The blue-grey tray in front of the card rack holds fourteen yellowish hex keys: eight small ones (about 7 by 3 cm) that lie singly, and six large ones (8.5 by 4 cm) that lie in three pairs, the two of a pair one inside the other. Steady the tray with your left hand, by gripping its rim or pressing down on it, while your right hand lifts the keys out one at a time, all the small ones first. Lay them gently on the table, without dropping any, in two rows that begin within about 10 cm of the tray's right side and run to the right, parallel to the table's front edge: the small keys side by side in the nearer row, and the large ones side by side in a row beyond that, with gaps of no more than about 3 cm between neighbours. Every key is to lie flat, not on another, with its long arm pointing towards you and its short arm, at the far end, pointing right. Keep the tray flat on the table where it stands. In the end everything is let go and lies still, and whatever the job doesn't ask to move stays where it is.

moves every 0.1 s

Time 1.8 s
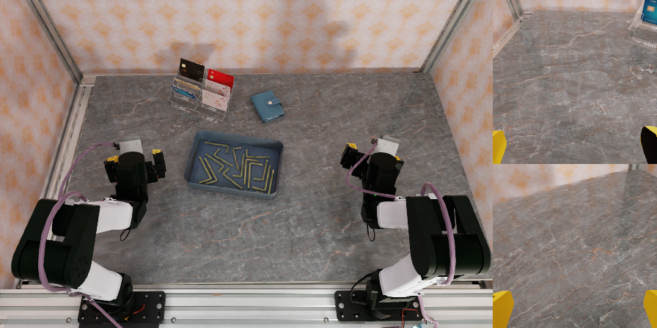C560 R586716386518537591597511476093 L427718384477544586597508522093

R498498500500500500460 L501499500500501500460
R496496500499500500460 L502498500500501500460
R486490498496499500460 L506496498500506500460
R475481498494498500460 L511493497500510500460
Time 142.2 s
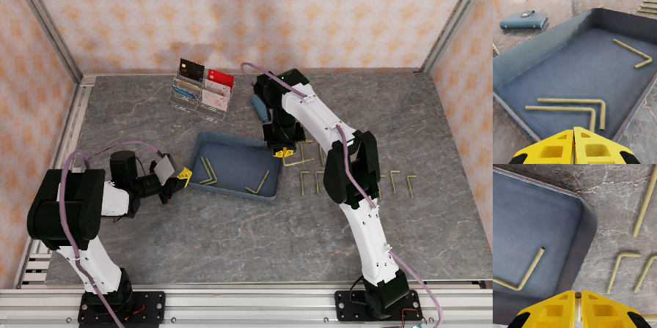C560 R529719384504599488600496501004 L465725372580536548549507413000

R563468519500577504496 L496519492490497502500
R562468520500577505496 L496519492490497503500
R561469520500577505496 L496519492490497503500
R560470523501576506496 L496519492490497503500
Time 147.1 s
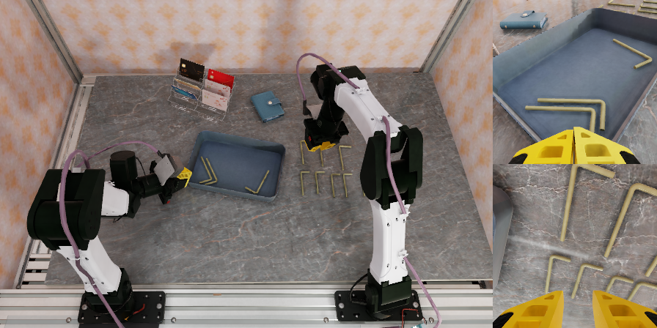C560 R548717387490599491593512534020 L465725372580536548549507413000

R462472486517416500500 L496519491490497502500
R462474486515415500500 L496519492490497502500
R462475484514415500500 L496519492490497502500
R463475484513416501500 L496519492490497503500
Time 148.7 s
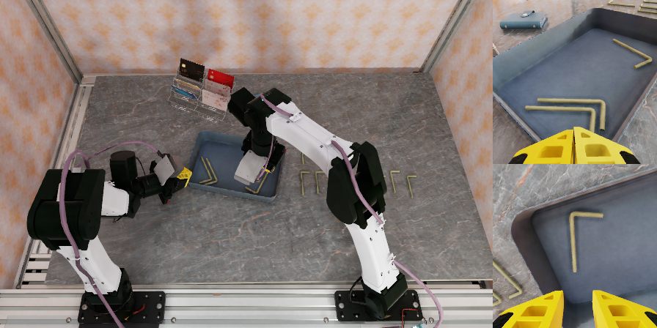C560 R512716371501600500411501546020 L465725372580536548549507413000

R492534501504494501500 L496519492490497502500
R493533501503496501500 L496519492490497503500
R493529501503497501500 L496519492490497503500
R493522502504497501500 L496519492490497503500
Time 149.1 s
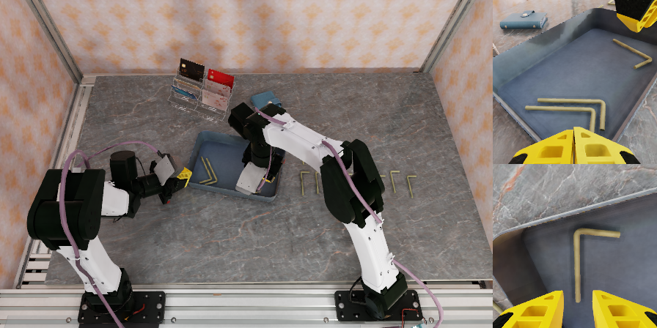C560 R513728370502600498411503545020 L465725372580536548549507413000

R494519501504497501500 L496519492490497502500
R495514501503497501500 L496519492490497502500
R495511501503497501500 L496519491490497502500
R495509501503497501500 L496519492490497502500
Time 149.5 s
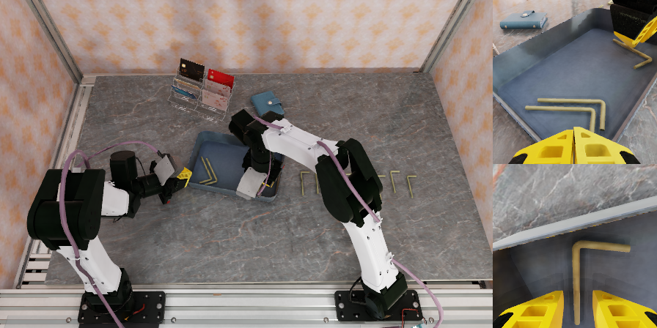C560 R513733370502600498410502544020 L465725372580536548549507413000

R495508500503497501500 L496519492490497503500
R497509499501498500500 L496519492490497503500
R498509498500499500500 L496519492490497503500
R499506498 L496519492490497502500
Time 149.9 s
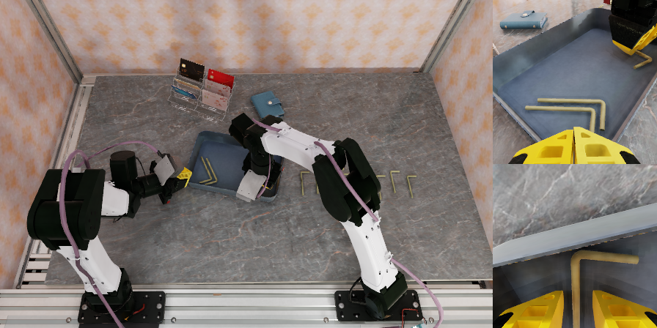C560 R513737370502600498410503544020 L465725372580536548549507413000

R499502498 L496519491490497502500
R498501498 L496519491490497502500
R498501498 L496519492490497502500
R498501498 L496519492490497503500
R498501498 L496519492490497503500
R498501498 L496519492490497503500
R499501498 L496519491490497502500
R499501498500499500479 L496519491490497502500
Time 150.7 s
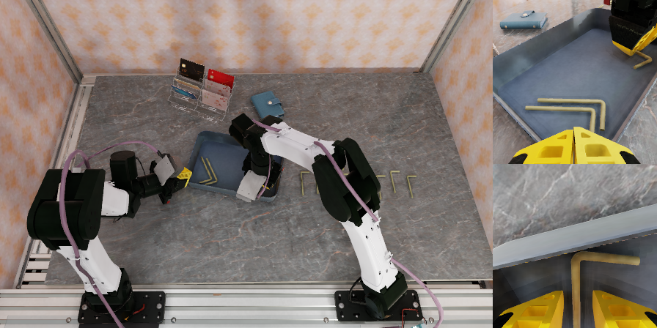C560 R512737370501600499410502544014 L465725372580536548549507413000

R499502498500499500479 L496519492490497502500
R503489497499500499493 L496519492490497502500
R503476497 L496519492490497503500
R512444491496507496500 L496519492490497503500
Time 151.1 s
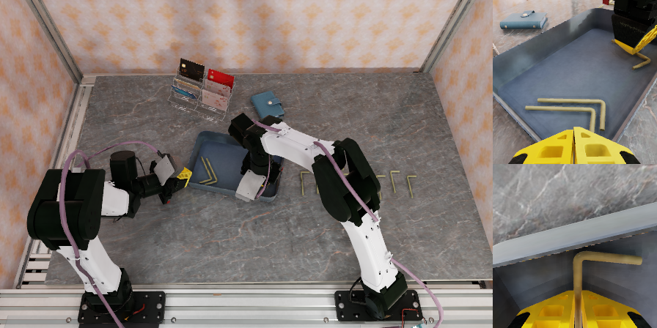C560 R512737370501600499410501544004 L465725372580536548549507413000

R520412487493513494500 L496519492490497503500
R523411498498526498496 L496519491490497502500
R528425506501536501496 L496519491490497502500
R546452509501552501496 L496519491490497502500
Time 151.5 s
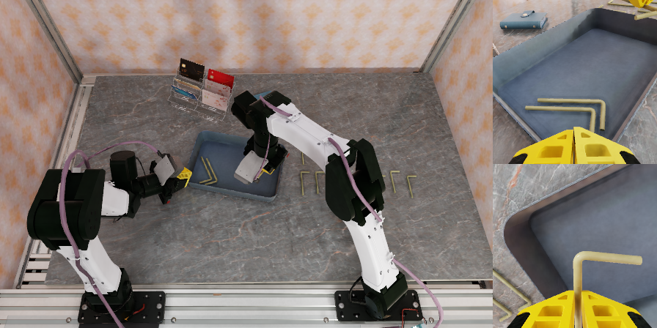C560 R516719373503600497423504563004 L465725372580536548549507413000

R553465515501563502496 L496519492490497502500
R560470517502573502496 L496519492490497502500
R565472516502578502496 L496519492490497503500
R566473517503582502496 L496519492490497503500
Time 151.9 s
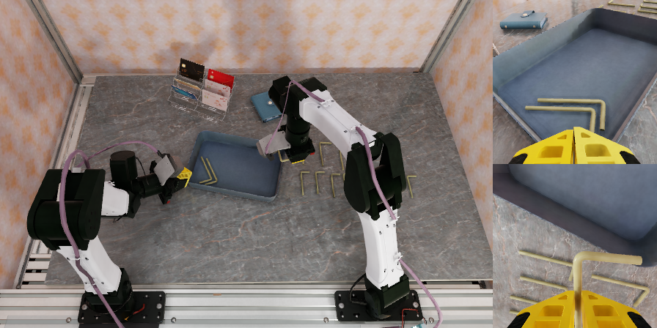C560 R534717379503600494472506596004 L465725372580536548549507413000

R566473518504584502496 L496519492490497503500
R564473520504584502496 L496519492490497502500
R564474520504584501496 L496519491490497502500
R561474522505581502496 L496519492490497502500
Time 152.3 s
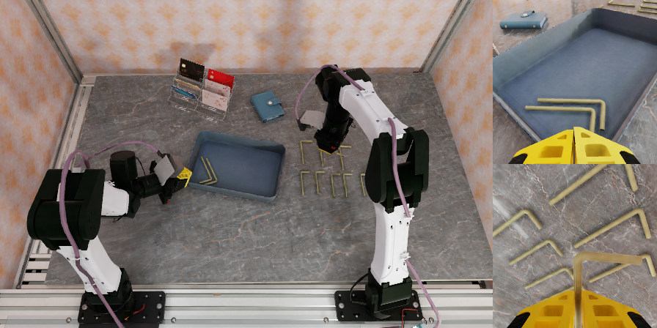C560 R560717388501600494561504579004 L465725372580536548549507413000

R558474526506577502496 L496519492490497502500
R550487527506567502496 L496519492490497503500
R543504526505557503496 L496519492490497503500
R530523519503542503496 L496519492490497503500
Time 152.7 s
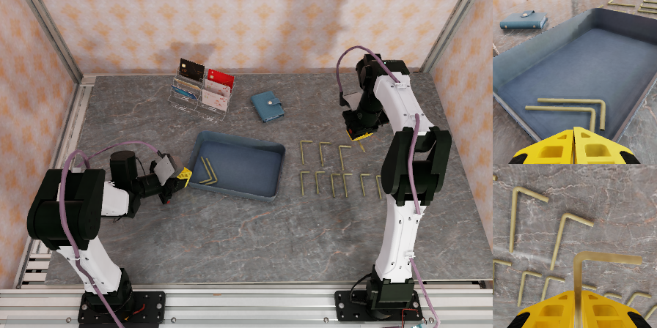C560 R579716395499600499597501525004 L465725372580536548549507413000

R521532520504531502496 L496519492490497502500
R511532515504520502496 L496519491490497502500
R506530512504513502496 L496519492490497502500
R502524509504507502496 L496519492490497502500
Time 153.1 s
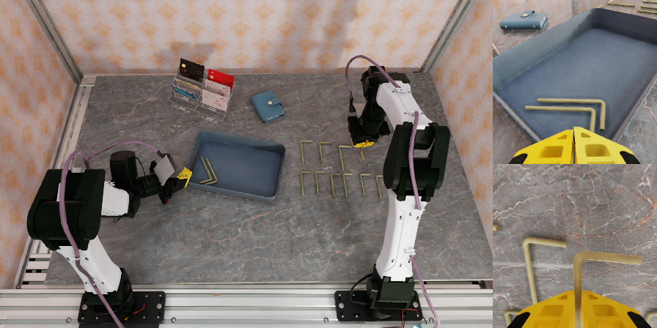C560 R583728397499600498600501506004 L465725372580536548549507413000

R501520508504504502496 L496519492490497503500
R500514507504503501496 L496519492490497503500
R499510507504503501496 L496519492490497503500
R499508507503502501496 L496519492490497502500
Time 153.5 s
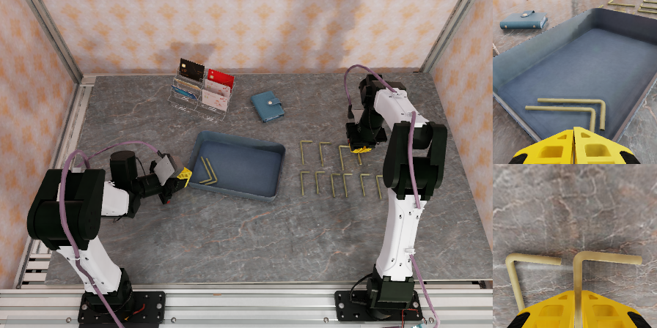C560 R583735396499600498600501505004 L465725372580536548549507413000

R499507507503502501496 L496519492490497502500
R501508505502501500496 L496519492490497502500
R502508502500501499496 L496519492490497502500
R502504502 L496519492490497503500
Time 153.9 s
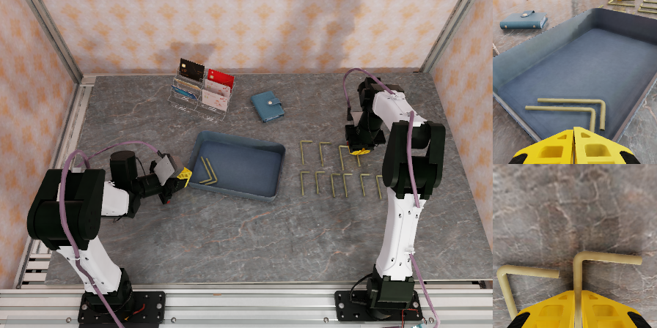C560 R583737397499600498600501505004 L465725372580536548549507413000

R502502502 L496519492490497503500
R502502502 L496519492490497503500
R502502502 L496519492490497502500
R502502502 L496519491490497502500
R502503503 L496519491490497502500
R502502503 L496519492490497502500
R501502502 L496519492490497503500
R501502502 L496519492490497503500
R501502503 L496519492490497503500
R501502502 L496519492490497502500
R501502502 L496519491490497502500
R501502502 L496519492490497502500
R501502502 L496519492490497502500
R501502502 L496519492490497503500
R501502502 L496519492490497503500
R501502502 L496519492490497503500
R501502502 L496519492490497502500
R501502502 L496519491490497502500
R501502502 L496519492490497502500
R501502502 L496519492490497502500
R501502502 L496519492490497503500
R500496501500500500514 L497512493490497503500
R499490499500500500506 L499505494490497503500
R499479500 L499492494490497502500
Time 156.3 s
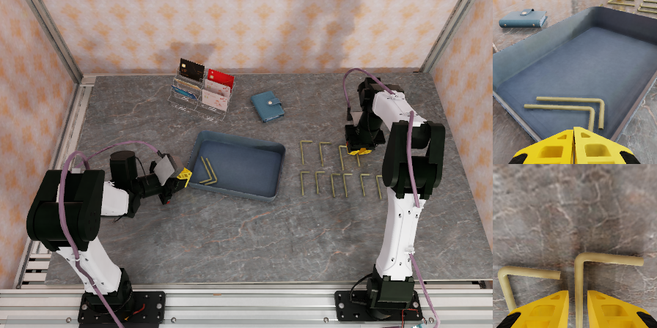C560 R583737397499600498600502504011 L465725372580538547549505413000

R500469500 L499479495491497502500
R495441494498500500500 L499471498494497502500
R491416486496500500500 L500463503
R478421489500499501500 L502468510501500500500
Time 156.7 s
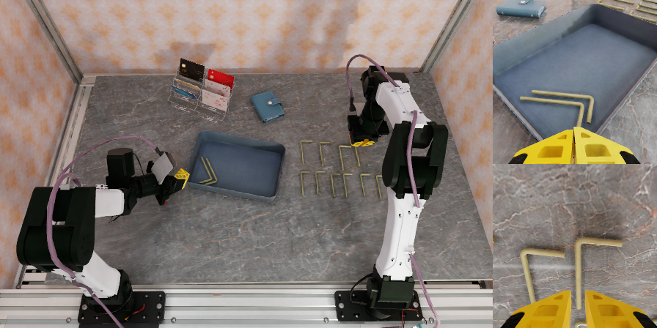C560 R583726399499600498600501504010 L464721370578544545551498414000

R467436492504498502500 L503477512502502500500
R446457487506496503500 L508484523502508500500
R433463488510495504500 L512486533503513500500
R420463485513494506500 L517487546503520499500
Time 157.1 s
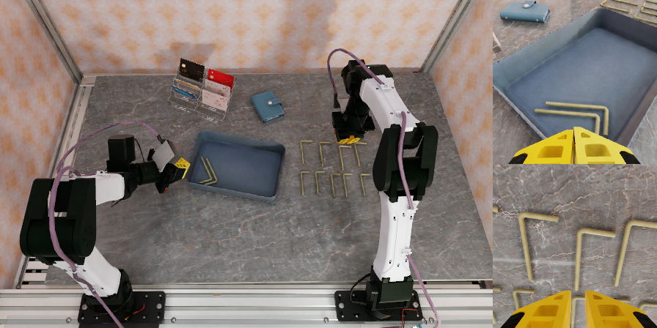C560 R571722396499600497600501508010 L464719376578546543549498413000

R413464487516494507500 L521487548503525497500
R407465488517493508500 L525490546502529496500
R404467488517493509500 L526493541501531496500
R403469487517493510500 L527498534499531496500
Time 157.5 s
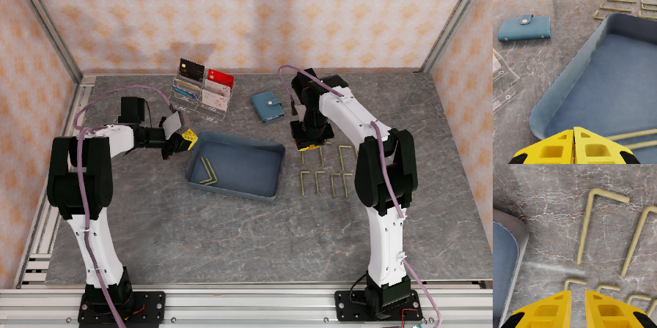C560 R539720389495600505598503521010 L469720400586546523525503403000

R403468486517493510500 L526500529498530496500
R404468488518493511500 L522502514496525495500
R404469491519493511500 L518502502494520495500
R407479495518494511500 L514500487492513494500
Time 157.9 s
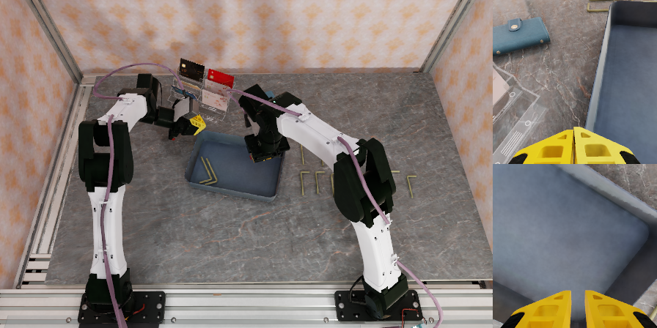C560 R508718380487598514594508534010 L473725411588547505503505400000

R410491499518494510500 L511497485493508494500
R424506499514495508500 L510493485494505494500
R437512498512496506500 L510494490495504495500
R452506502511497506500 L509499493496503495500
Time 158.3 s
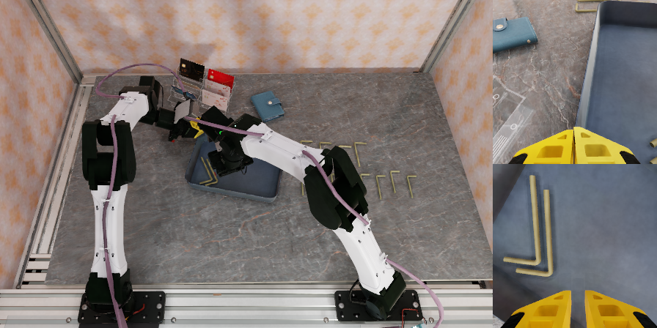C560 R486727375482597519590508543010 L473725409589546500499502400000

R461497506510498506500 L509503495497502495500
R471489510510499506500 L509507495497502496500
R477486510509500506500 L509512495496502496500
R484486509508500505500 L508515495496502496500
